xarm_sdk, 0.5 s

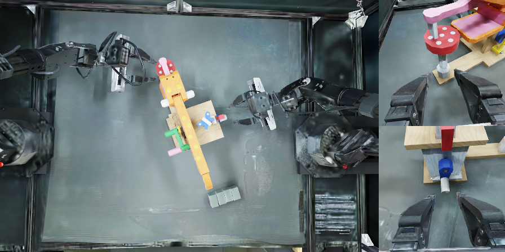R 88 -167 63, -26 74 -61, 95 31 -2, 35. L 210 73 80, -7 -90 -42, -100 9 -3, 40. Camera 10 10 846, 5 -6 -100, 1 -100 6
right.set_servo_cartesian([88.4, -166.7, 63.2, -177.8, -52.1, 106.6])
right.set_gripper_position(471)
left.set_servo_cartesian([210.4, 73.5, 80.2, -176.2, -65.1, -98.6])
left.set_gripper_position(541)

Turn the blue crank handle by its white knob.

right.set_servo_cartesian([82.8, -151.8, 50.8, -177.8, -52.0, 106.8])
right.set_gripper_position(480)
left.set_servo_cartesian([207.1, 51.7, 68.1, -176.2, -65.0, -98.8])
left.set_gripper_position(535)
